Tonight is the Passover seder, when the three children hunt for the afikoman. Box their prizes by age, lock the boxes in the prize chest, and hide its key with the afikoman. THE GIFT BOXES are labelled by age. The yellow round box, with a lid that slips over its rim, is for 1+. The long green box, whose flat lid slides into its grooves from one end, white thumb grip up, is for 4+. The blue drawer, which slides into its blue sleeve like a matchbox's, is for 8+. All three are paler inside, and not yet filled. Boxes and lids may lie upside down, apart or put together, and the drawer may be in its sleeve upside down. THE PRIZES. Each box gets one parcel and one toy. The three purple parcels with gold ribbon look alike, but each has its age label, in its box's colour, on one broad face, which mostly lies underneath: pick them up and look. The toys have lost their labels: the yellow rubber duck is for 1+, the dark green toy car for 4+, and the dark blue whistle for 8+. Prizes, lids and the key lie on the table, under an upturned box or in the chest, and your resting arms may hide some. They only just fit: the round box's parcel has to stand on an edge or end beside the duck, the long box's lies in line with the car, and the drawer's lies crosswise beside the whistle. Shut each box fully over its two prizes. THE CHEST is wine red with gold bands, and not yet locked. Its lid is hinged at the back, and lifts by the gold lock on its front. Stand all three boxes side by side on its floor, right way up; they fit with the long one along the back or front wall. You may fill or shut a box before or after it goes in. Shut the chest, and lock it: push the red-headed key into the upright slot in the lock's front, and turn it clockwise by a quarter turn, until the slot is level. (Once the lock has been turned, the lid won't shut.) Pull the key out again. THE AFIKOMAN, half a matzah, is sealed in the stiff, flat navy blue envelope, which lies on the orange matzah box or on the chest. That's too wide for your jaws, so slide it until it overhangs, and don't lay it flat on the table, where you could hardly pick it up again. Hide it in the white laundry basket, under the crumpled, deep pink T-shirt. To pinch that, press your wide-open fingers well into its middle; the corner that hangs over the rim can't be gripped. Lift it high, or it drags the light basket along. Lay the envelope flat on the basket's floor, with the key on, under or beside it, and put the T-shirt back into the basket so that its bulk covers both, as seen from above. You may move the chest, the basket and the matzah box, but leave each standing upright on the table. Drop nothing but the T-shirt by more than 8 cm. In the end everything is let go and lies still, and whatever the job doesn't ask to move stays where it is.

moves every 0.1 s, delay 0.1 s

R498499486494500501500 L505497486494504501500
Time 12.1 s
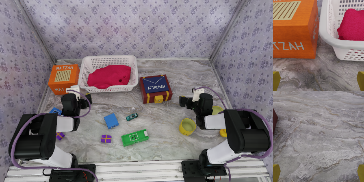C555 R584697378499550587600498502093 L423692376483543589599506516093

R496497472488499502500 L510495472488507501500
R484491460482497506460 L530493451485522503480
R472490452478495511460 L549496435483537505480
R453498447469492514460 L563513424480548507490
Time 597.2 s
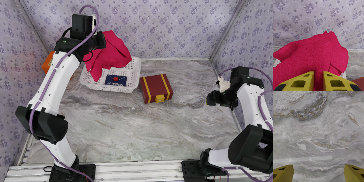C555 R604673352501597524599501490060 L464618407514549586598478497009

L534494557511490487493
L533496553511491488493
L523516537505493492493
L515537523498495496493
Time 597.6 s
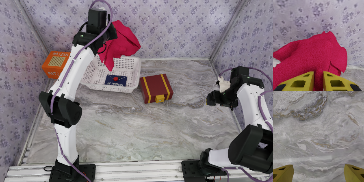C555 R604673352501597524599501490060 L473618423513541590595469501009

L508554512492496500493
L506566510489496502493
L506571509489497503493
L506572509489497503493
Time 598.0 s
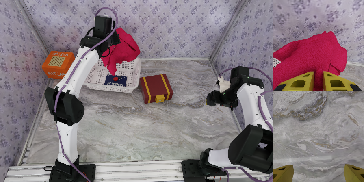C555 R604673352501597524599501490060 L474631425511549587595470505009

L506577507487498503493
L506582505485498504493
L501586502482498506493
L497589499478498508493
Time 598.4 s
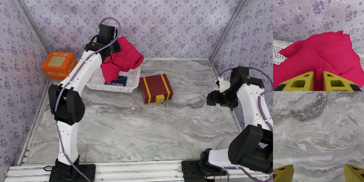C555 R604673352501597524599501490060 L474646426508557582596474508009

L490579496476499508493
L484570493475499509493
L479560492475499509493
L476561489474500509493
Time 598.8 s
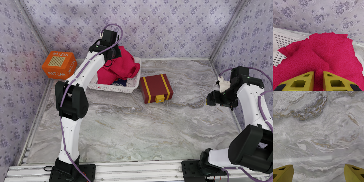C555 R604673352501597524599501490060 L472659428504567574597479513009

L476568490474501509493
L477573491475502509493
L480576489477503507493
L483577487479504506493
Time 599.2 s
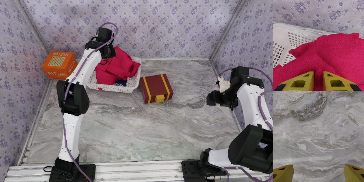C555 R604673352501597524599501490060 L463664431498573568597485518009

L487583481477504505493
L490589478474505505493
L496584481475505504493
L499577484476504504493
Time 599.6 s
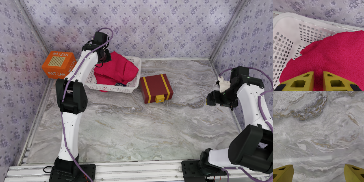C555 R604673352501597524599501490060 L456676430495580560598491520009

L502560486481503502493
L503545484484503501493
L503539481485503501493
L504538480485503501493
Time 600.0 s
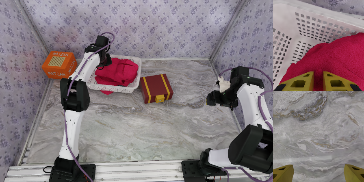C555 R604673352501597524599501490060 L455684431494583556598494520009

L504538480485503501493
L504538481485503501493
L503537481486502501493
L502533482487502501493
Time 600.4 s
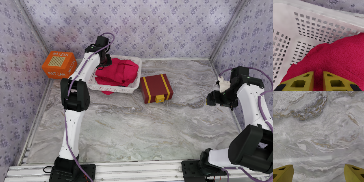C555 R604673352501597524599501490060 L455686431495584554598494519009

L501524483489501501493
L501515487493501501493
L500511490494500501493
L499511491495500501493
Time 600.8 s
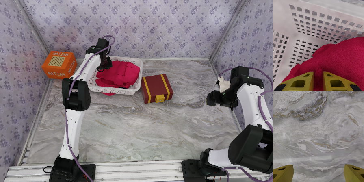C555 R604673352501597524599501490060 L456690429496587549598494519009

L499510491495500501493
L499509493496500501493
L499509493496500501493
L499508494496500501493
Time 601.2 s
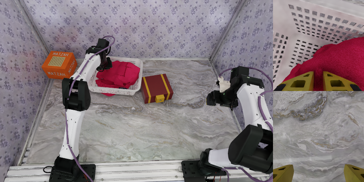C555 R604673352501597524599501490060 L456691428496588548598495519009

L500507494497500501493
L500507495497500501493
L500507496
L500505496
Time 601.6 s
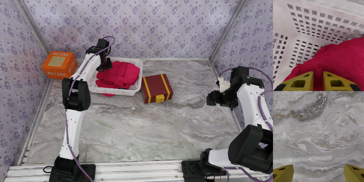C555 R604673352501597524599501490060 L456691427495588547598495519009

L500506496
L500506496
L500505496
L500505496
L500505496
L500505496
L500505496
L500505496
L500505496
L500505496498500501540
L500505496498500501540
L500505496498500501540
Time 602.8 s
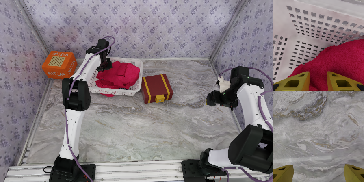C555 R604673352501597524599501490060 L455692427495589546598496518033

L502499503501500499534
L502499504502500499527
L503498505503500499511
L506497506503500499500
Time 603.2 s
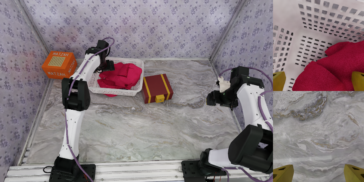C555 R604673352501597524599501490060 L454693425494590543598497519079

L506497506503500499500
L506497506503500499500
L506497506503500499500
L506497506503500499500
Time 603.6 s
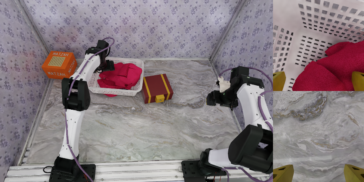C555 R604673352501597524599501490060 L454693425494590543598497519080

L506485507506500499500
L506474507509500498500
L506456507512500497500
L506438507516500497500
L506421510519500496500
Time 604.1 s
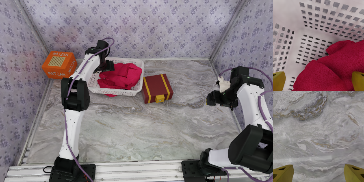C555 R604673352501597524599501490060 L454693424494590543598497519080

L507405511523500495500
L508399515526500495500
L508394521529500494500
L507402524529500494500
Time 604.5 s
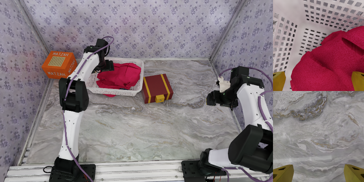C555 R604673352501597524599501490060 L454688420495591541598498518080

L503412527528499495500
L501417528527498496500
L501418528527498496500
L501418529528498496500
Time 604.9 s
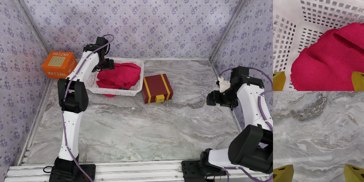C555 R604673352501597524599501490060 L456685419496591541598497517080

L501420529528498496500
L501424528526498496500
L501432527525498496500
L501450524520498497500
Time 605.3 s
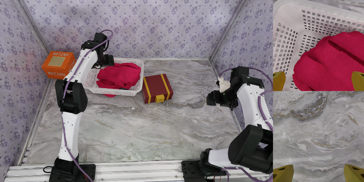C555 R604673352501597524599501490060 L456674421497587550598493517080

L499474518513498498500
L499494515507498500500
L498503511504499500500
L498505508
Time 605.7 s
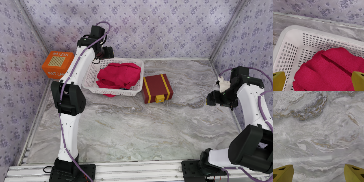C555 R604673352501597524599501490060 L456663425499579561598489516080

L499507506
L499510502
L499512500
L499512499497500501500
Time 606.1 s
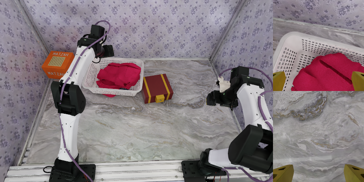C555 R604673352501597524599501490060 L456662427499577564598488516080

L500510499
L500508499
L500507499
L500507499
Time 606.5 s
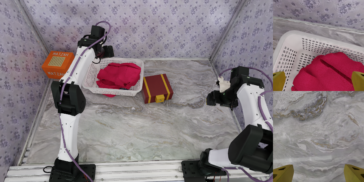C555 R604673352501597524599501490060 L456663426499577563598489516080

L500506500
L500506500
L500505500
L500504499
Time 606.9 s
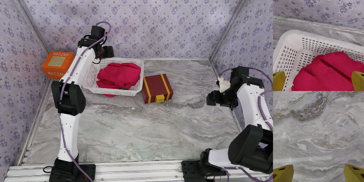C555 R604673352501597524599501490060 L456663426498578563598489516080

L500502499
hold
hold
L512503494498505502510
L524507490497511503510
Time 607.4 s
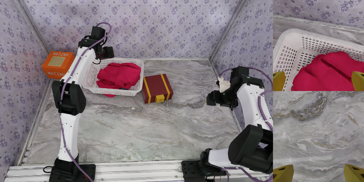C555 R604673352501597524599501490060 L456664427498578562598489516082

L537511484496517505506
L548516478494521506500
L554514476495523505500
L554509476495523504500
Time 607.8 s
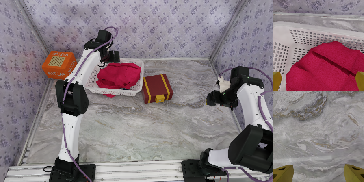C555 R604673352501597524599501490060 L463669424500581559600494507090

L544511479494519503500
L535512483494516502500
L522519488492511501500
L514522491491507500500
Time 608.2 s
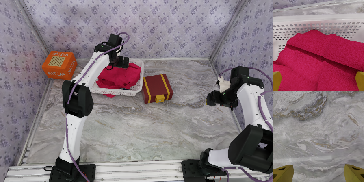C555 R604673352501597524599501490060 L477674418506584554599501489090

L510521494492505500500
L510520494492504500500
L509521494493504499500
L509523493493504499500
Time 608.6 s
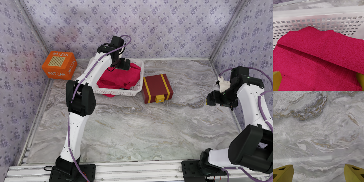C555 R604673352501597524599501490060 L478678419506585552599501487090

L508522490494504499500
L508524490494504499500
L508526489495504499500
L508524487494504499500
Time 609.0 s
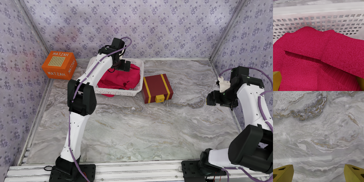C555 R604673352501597524599501490060 L479682420505586551599501487090

L507524483493504499500
L506520481493504499500
L507514482495504498500
L509504484498504497500
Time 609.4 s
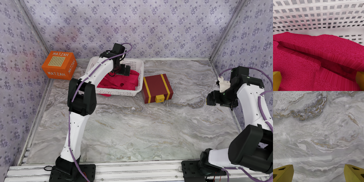C555 R604673352501597523599501490060 L478691419505588548599502487090

L507501482498504498500
L506502480497503498500
L505505477495503499500
L504508473493503500500
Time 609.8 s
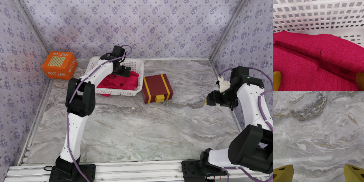C555 R604673352501597523599501490060 L479692418506586551599501486090

L504508474492503500500
L504508474491503500500
L504508475491503501500
L504508475491503501500
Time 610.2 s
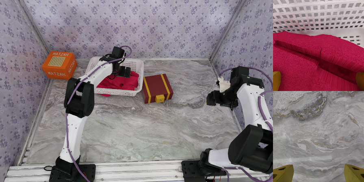C555 R604673352501597523599501490060 L479692418507585553599500486090

L504508475491503501500
L504508475491503501500
L504508476491503501500
L503508479491503501500
